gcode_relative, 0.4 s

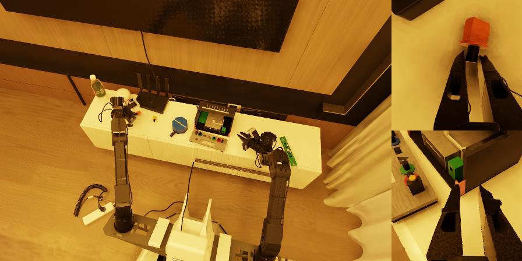R 526 -136 100, 56 76 -32, 80 -60 -1, 15. L 558 515 19, 59 -19 -78, -54 -81 -22, 10. Camera -202 -51 1320, 49 12 -86, 24 -97 1

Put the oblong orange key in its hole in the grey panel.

T1 G91 G1 X0.0 Y0.0 Z0.0 A0.0 B0.0 C0.0 S14.7
T2 G91 G1 X-15.9 Y-34.1 Z31.7 A5.3 B-2.2 C-5.1 S0.0
